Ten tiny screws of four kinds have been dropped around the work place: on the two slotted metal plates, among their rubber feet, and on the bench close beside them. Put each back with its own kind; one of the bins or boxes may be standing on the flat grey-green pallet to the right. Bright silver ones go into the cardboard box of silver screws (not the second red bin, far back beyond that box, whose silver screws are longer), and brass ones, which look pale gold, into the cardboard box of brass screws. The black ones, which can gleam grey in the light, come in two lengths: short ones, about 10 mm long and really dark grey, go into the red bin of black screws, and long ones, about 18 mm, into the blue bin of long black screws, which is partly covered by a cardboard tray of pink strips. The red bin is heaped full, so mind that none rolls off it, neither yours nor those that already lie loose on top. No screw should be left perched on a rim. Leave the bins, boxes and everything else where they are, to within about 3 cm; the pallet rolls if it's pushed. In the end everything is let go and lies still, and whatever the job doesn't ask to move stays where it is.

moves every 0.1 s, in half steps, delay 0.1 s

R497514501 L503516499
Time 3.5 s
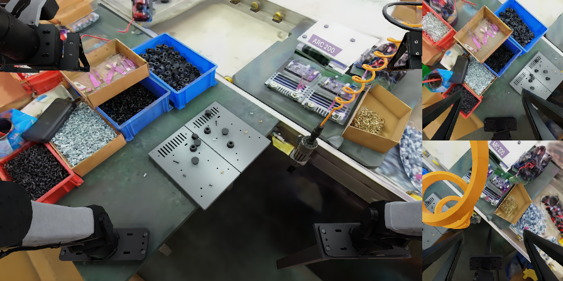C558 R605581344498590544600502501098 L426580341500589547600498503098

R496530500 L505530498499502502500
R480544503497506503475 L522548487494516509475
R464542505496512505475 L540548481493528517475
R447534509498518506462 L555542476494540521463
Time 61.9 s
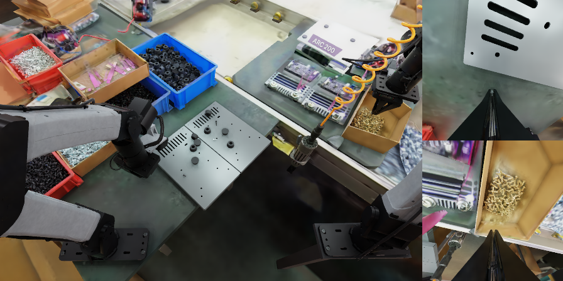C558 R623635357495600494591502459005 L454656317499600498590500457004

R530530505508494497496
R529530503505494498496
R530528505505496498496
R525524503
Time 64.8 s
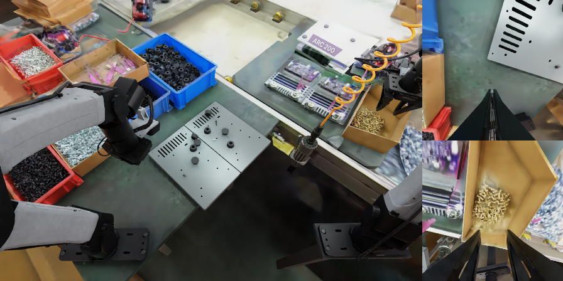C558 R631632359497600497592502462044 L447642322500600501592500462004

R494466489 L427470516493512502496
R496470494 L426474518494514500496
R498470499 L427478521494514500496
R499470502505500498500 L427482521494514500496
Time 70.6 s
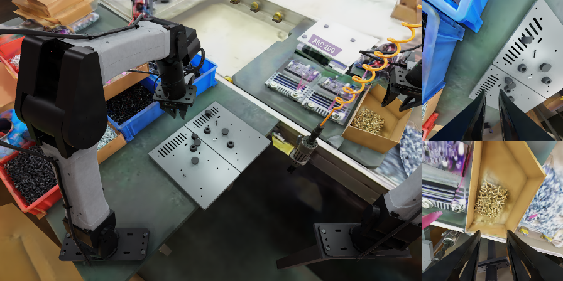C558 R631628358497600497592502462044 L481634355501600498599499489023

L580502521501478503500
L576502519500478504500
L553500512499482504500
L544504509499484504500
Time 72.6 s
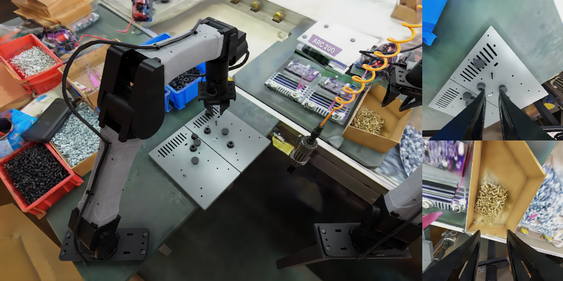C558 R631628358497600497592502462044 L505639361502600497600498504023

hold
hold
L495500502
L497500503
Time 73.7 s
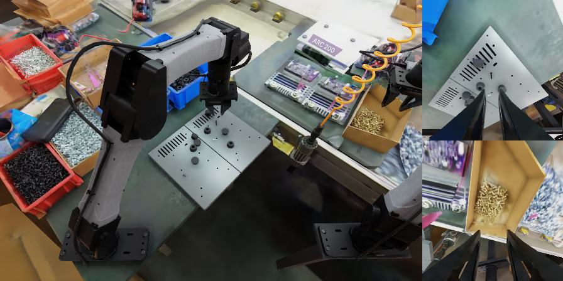C558 R631628358497600497592502462044 L505641361500600497600500505023

L499546504
L503538508
L502536507
L501538503
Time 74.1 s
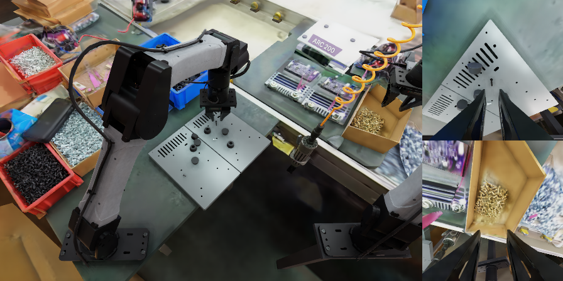C558 R631628358497600497592502462044 L505647361500600497600501505023

L499536502
L501528503
L499526502
L497526501
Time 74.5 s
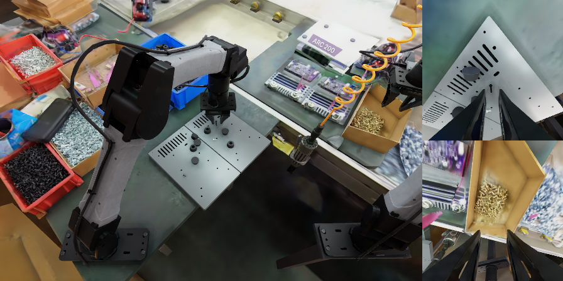C558 R631628358497600497592502462044 L505650361500600497600500505023

L498526499
L498522499
L496516499
L497514497
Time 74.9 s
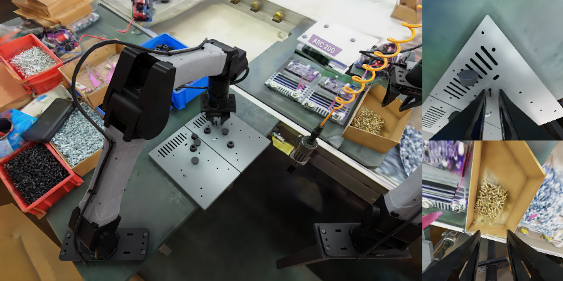C558 R631628358497600497592502462044 L506652361500600498600500505023

L497512497
L495510496
L495510496
L495506496500500500476
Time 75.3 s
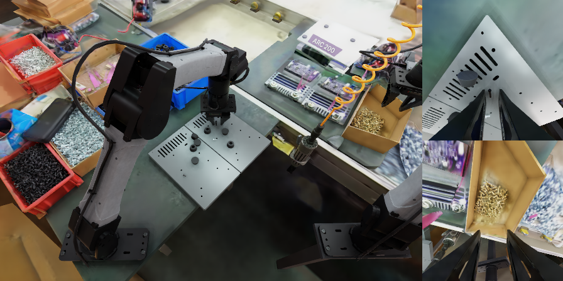C558 R631628358497600497592502462044 L506652361500600498600500505023

L495502496500500500476
L495502496499500502493
L495502496
L495502496
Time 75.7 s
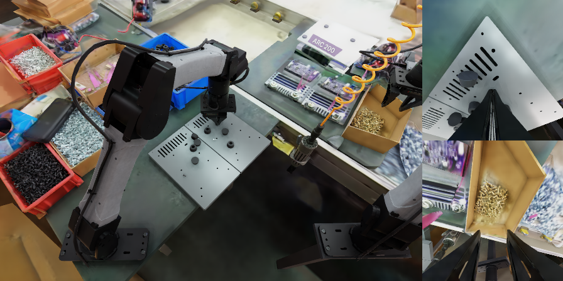C558 R631628358497600497592502462044 L506652361500600498600500505004

L495502496
L495502496
L495502496
L495502496
L495502496
L495502496
L495502496
L495502496
L495502496
L495502496
L495484496
L495466496
L493444495497504501497
L494424500
L480412501501512498497
L463406496501518498497
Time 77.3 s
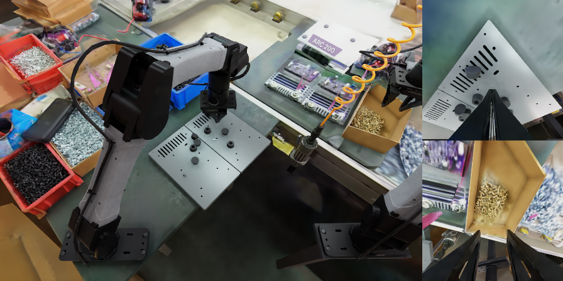C558 R631628358497600497592502462044 L505646362499600497600501503004

L438410495500524500497
L428402497503526497497
L421406499507528494497
L414422494504528495497
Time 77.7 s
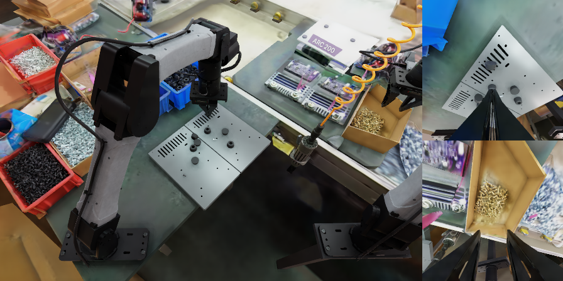C558 R631628358497600497592502462044 L495637362499600496600501494004

L411444491503530497497
L412460493503530499497
L414468494503532497497
L416468501506532496497
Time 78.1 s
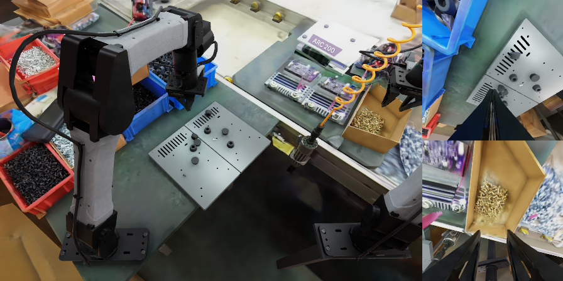C558 R631628358497600497592502462044 L480634360497600494598501483004

L417466504509532495497
L418466506511532494497
L420466507511534494497
L420468507511534494497
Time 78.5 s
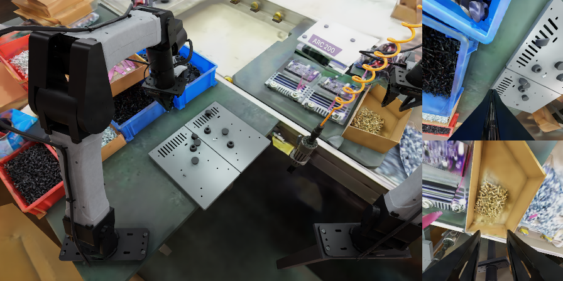C558 R631628358497600497592502462044 L466633360498600493596500471004

L420470507511534494497
L419472504511534494497
L419472504510534496497
L421472505510534496497
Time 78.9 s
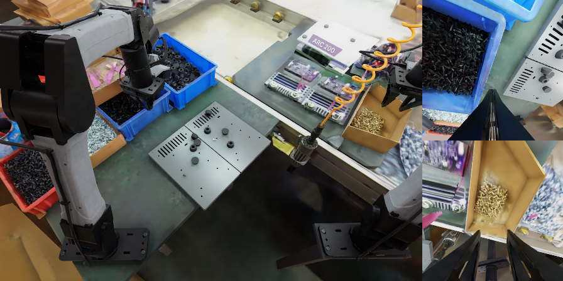C558 R631628358497600497592502462044 L451633360498600493592499460004

L429490506510534496497
L438504504510534496497
L460504503510528496497
L475506509512526496497
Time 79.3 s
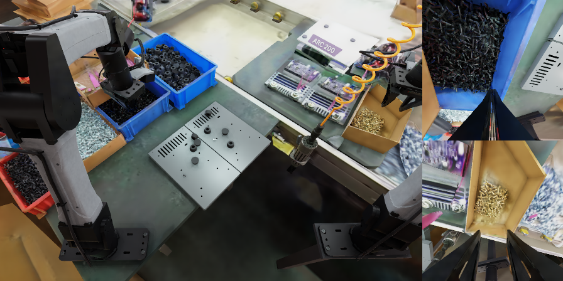C558 R631628358497600497592502462044 L439636359498600492586497449004

L486504514514522497497
L489508513512518496497
L487504512512514496497
L488502515512512496497
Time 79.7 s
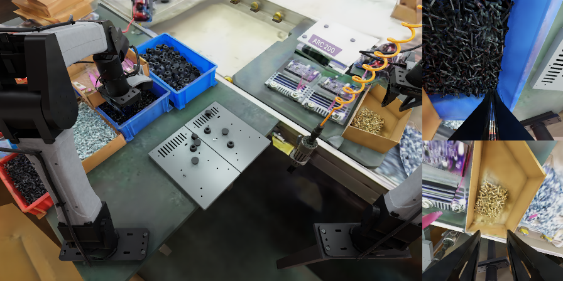C558 R631628358497600497592502462044 L437640359498600493581498442004

L493496512510508496497
L497494512510506496497
L500498511510504497497
L500502506508504497497
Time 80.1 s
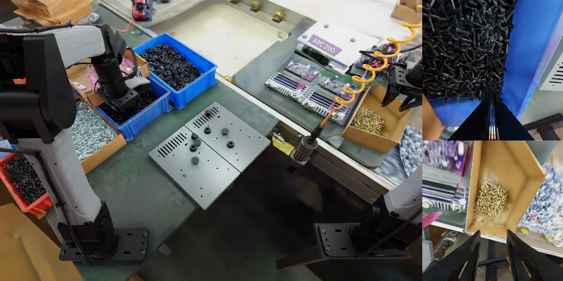C558 R631628358497600497592502462044 L436642360498600495580499440004

L498504506508502497497
L499500508508502497497
L499496508508502497497
L499494508506502496497
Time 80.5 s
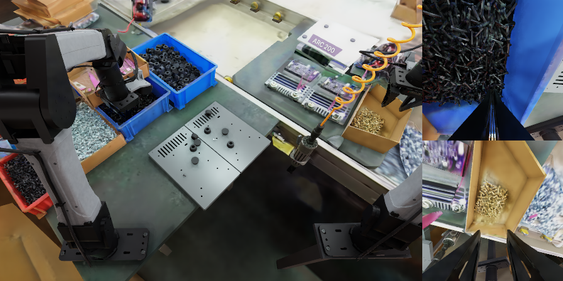C558 R631628358497600497592502462044 L436644360498600495579499439004

L499492508506500496514
L499492508508500497513
L501492509506500496510
L504492506506502496500
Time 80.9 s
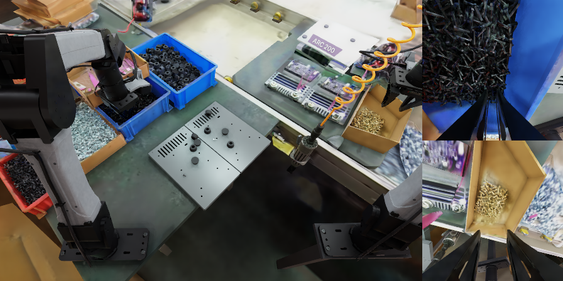C558 R631628358497600497592502462044 L435644360498600496580499439016

L504492506
L502492505
L502492505
L503492503
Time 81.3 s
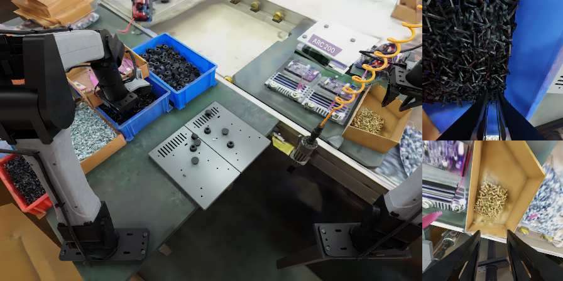C558 R631628358497600497592502462044 L435644361499600497579499439016

L502492501
L501494498
L501496496
L501498496
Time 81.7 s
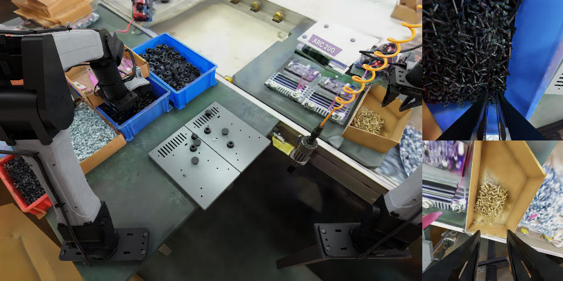C558 R631628358497600497592502462044 L435643361500600499579500439016

hold
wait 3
L504484495
L506470496
L519444495497510501508
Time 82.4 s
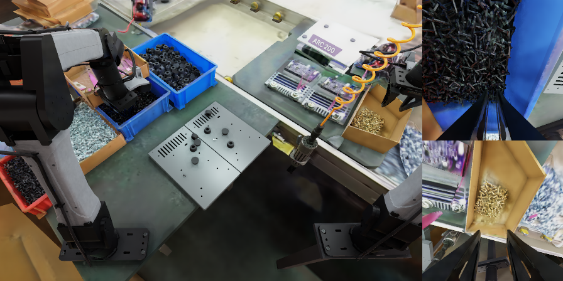C558 R631628358497600497592502462044 L435643360500600497579499439016

L530424499502520501508
L549422496502530501500
L563430486502536501500
L573458479497538501500
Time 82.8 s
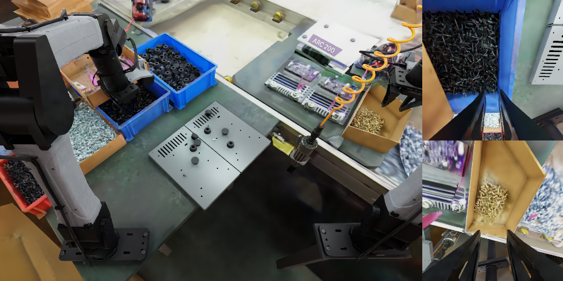C558 R631628358497600497592502462044 L442632360500600499572500430023

L580478478497538501500
L582492479497536501500
L582498483500534500500
L580504482500532500500
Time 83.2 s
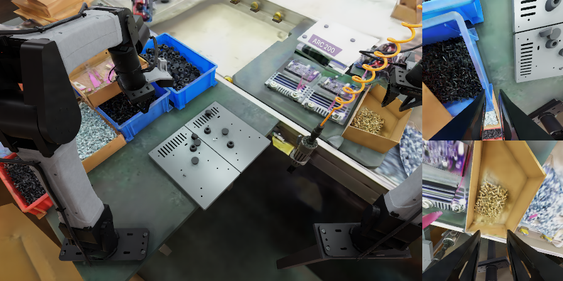C558 R631628358497600497592502462044 L456630356499600498556499417023

L578510482500532500500
L581516480500532500500
L583518486502532501500
L584520488502532501500
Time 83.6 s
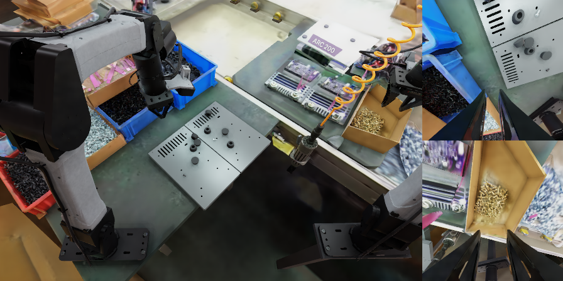C558 R631628358497600497592502462044 L469631352499600498541498409023

L585524491502532501500
L584530490502532501500
L585534493499534502500
L586534495499534502500
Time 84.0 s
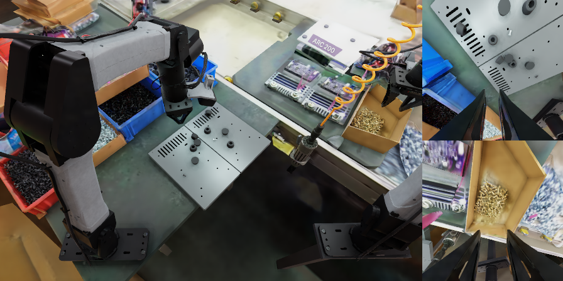C558 R631628358497600497592502462044 L482632348499600499524499403023

L582532498499532502500
L562524505502522501500
L554520506503518499500
L549518507503518499500
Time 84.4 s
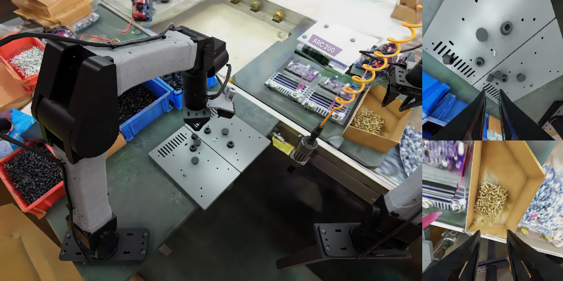C558 R631628358497600497592502462044 L493635345498600498510498400023

L549520507502518501500
L549520507502516501500
L538520507502512501500
L531518508502508501500
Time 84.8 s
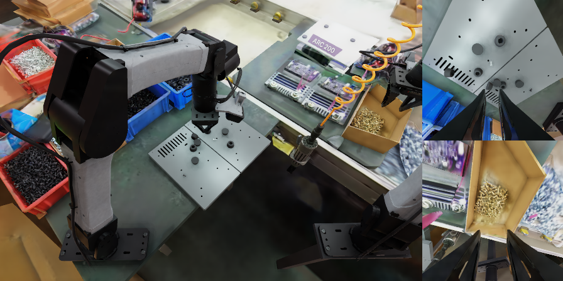C558 R631628358497600497592502462044 L498636344498600499502499400023

L526518510
L529518509
L531520508
L531518508
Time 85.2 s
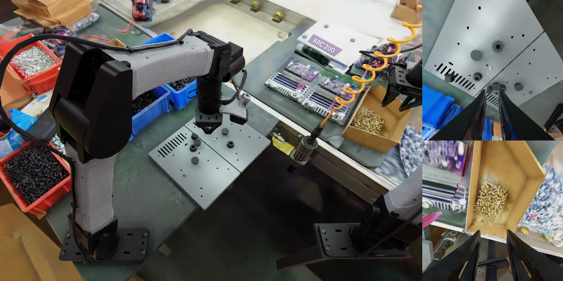C558 R631628358497600497592502462044 L500636344499600499500499400023

L529518509
L522516511
L515516510
L513516510
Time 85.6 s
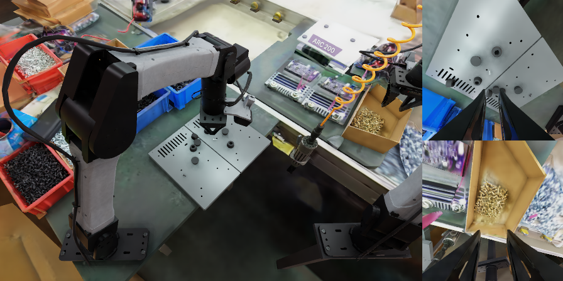C558 R631628358497600497592502462044 L503637344499600500499500400023

L513516510
L513516511
L513516511
L510514508
L505508504
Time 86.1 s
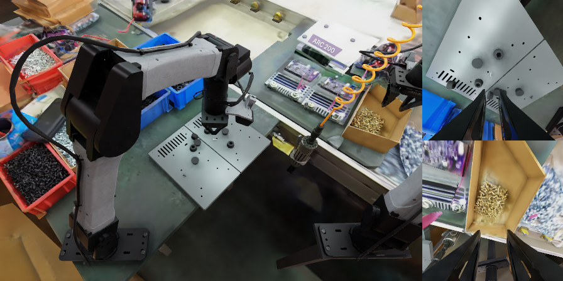C558 R631628358497600497592502462044 L504639345498600499500499400023

L503502503
L500498504
hold
hold
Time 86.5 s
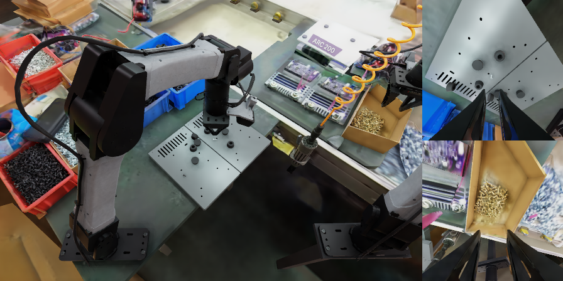C558 R631628358497600497592502462044 L504639345498600500500500400023

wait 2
L499526502500512500500
L499546502500522500500
L497560501497528501500
L493552495497524503500
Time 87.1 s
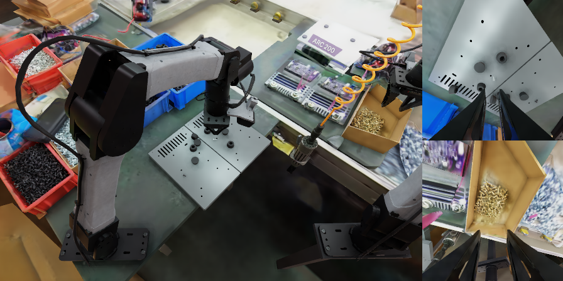C558 R631628358497600497592502462044 L505642346499600501494501400023

L494546498497516501500
L495538496497510501500
L495538496497506501500
L494538493497506501500
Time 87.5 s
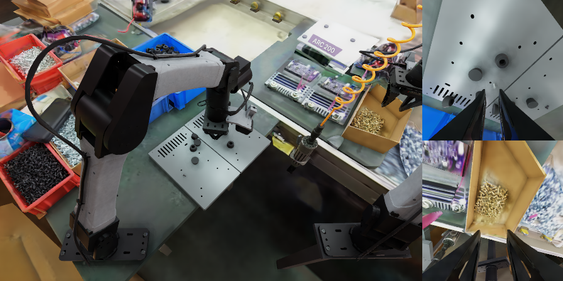C558 R631628358497600497592502462044 L505647346499600501489501401023

L492534493497504503500
L492530493
L492528493
L490526492
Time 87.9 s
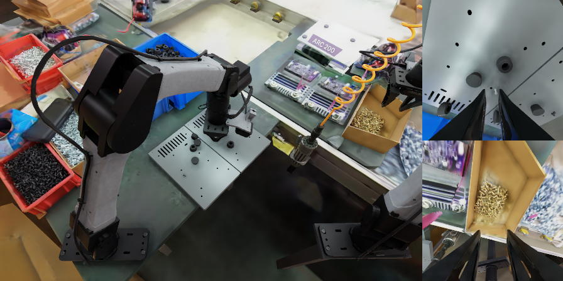C558 R631628358497600497592502462044 L506650347499600501488501401023

L489522489497504503500
L489518489497504503500
L489516489495504502500
L489514489495504502500
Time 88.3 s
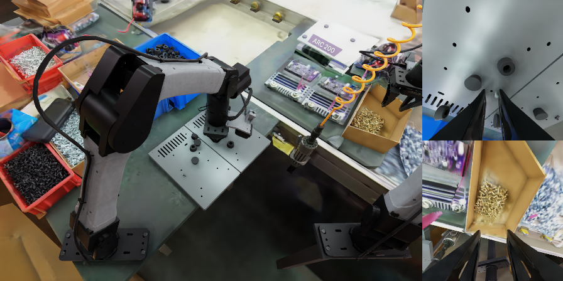C558 R631628358497600497592502462044 L505652347499600502488501401023

L489512489495504502500
L491512490
L493504491497502503476
L493500491497502503476
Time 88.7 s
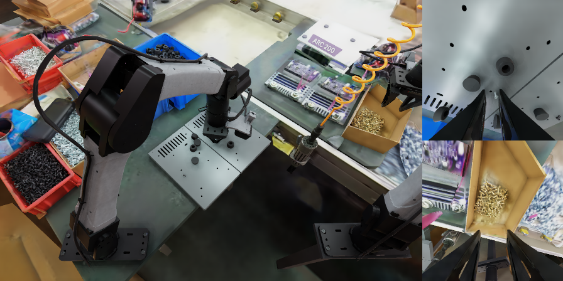C558 R631628358497600497592502462044 L505652346499600500487500401007

L493500495499500502492
L493500495
L493500495
L493500495
L493500495
L493500495
L494500493
L494500493
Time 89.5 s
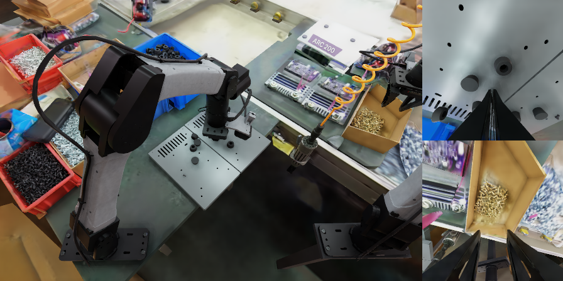C558 R631628358497600497592502462044 L505652346499600501487501401004

L494500493
L493500495
L493500495
L493500495
L496500494
L496482494
L496464494
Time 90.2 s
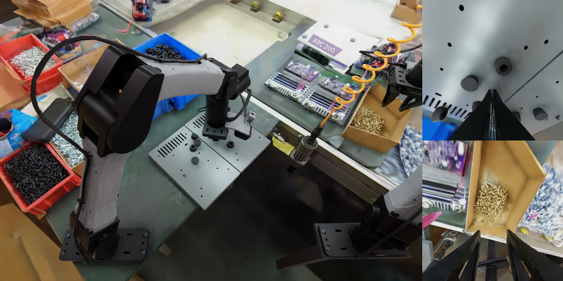C558 R631628358497600497592502462044 L505652346499600501487501401004

L491440496497496501496
L497414507503492497496
L485402516507486492496
L468400515511478489496
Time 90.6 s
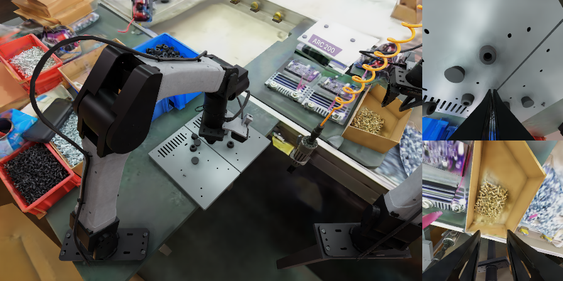C558 R631628358497600497592502462044 L501647342493600495487494401004

L444416510511472489496
L431436505510470491496
L427458499507470492496
L430468502509472493496
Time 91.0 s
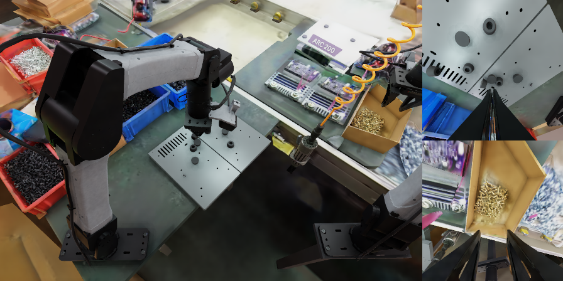C558 R631628358497600497592502462044 L489638340494600495501495400004

L431468507509472493496
L434466510512472492496
L433466512514474491496
L432468510514474493496
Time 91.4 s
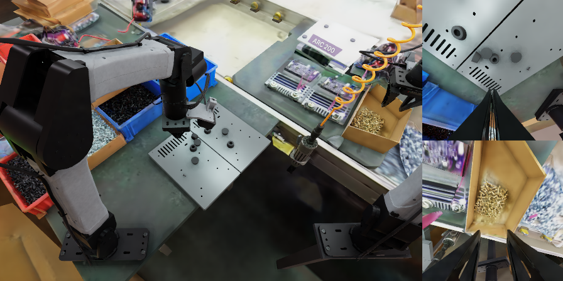C558 R631628358497600497592502462044 L474636338494600493515494401004

L431470511514474493496
L431470516514476493496
L428472512514476493496
L428472512513478494496
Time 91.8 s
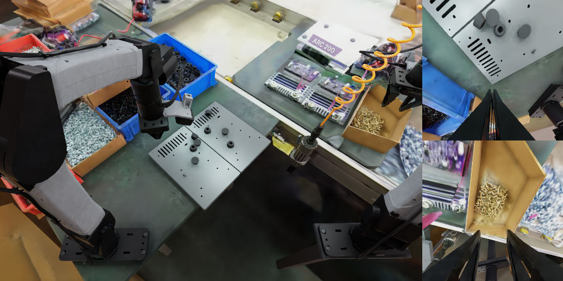C558 R631628358497600497592502462044 L461635336496600493530495405004

L427470512513478494496
L426472514512480496496
L424472513512480496496
L424474513512480496496
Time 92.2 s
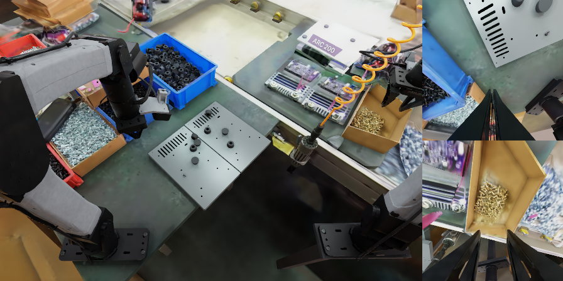C558 R631628358497600497592502462044 L447633335497600494543495410004

L421476516512480498496
L420480518512482498496
L422494523512482498496
L423504526513482499496
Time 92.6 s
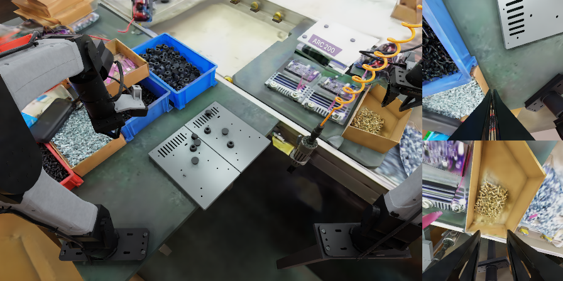C558 R631628358497600497592502462044 L433632334499600493555495417004

L450504528513490499496
L456510536513492501496
L458512541513492501496
L454516544513490501496
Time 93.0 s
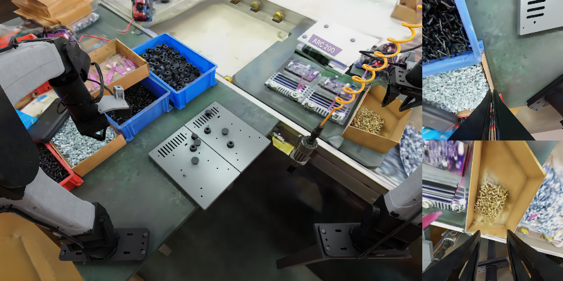C558 R631628358497600497592502462044 L426634334500600492561494421004

L460508542514490501496
L470508542514494501496
L477508541514496501496
L476510538514496501496
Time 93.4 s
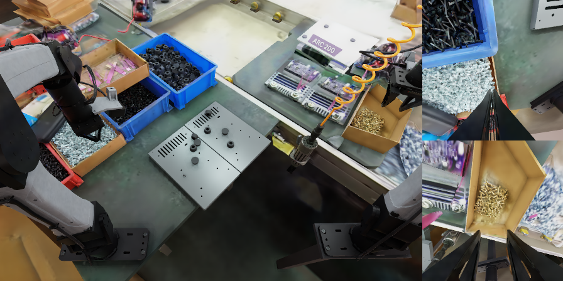C558 R631628358497600497592502462044 L421637335500600493565494424004

L477512536513496501496
L480510535513498501496
L481510538512498503496
L482510536512498503496
